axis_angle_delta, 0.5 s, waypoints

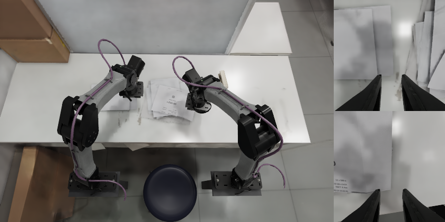R 316 -140 88, 6 -2 -100, -22 -97 1, 28. L 387 150 89, 16 1 -99, 0 -100 -1, 26. Camera -28 8 952, 36 -2 -93, -1 -100 1

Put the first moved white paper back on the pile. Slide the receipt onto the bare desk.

right position: 0.4 0.4 -4.3; rotation: 0.16 0.52 -0.84 1.2; gripper: 2.6
left position: 1.6 0.5 -6.3; rotation: 0.09 -0.87 0.49 3.7; gripper: 2.6
